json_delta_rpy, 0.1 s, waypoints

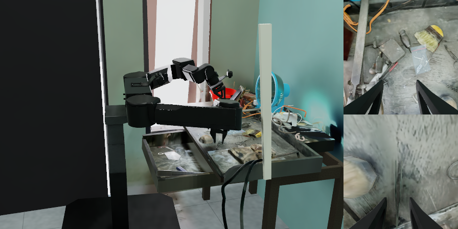R 492 -38 24, 5 11 -99, 92 -38 0, 34. L 562 191 175, 50 0 -87, 1 -100 1, 49. Base. Camera 21 -1754 806, 13 93 -34, 99 -14 0

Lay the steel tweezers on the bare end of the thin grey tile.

{"right": {"position": {"x": 2.1, "y": 0.5, "z": -2.7}, "rotation": {"roll": -0.2, "pitch": -0.1, "yaw": -0.7}, "grip": 0.33}, "left": {"position": {"x": 0.4, "y": 0.4, "z": 0.0}, "rotation": {"roll": -0.1, "pitch": 0.1, "yaw": 0.1}, "grip": 0.50}, "base": {"forward": -0.3, "left": 0.1, "turn_left": 0.0}}
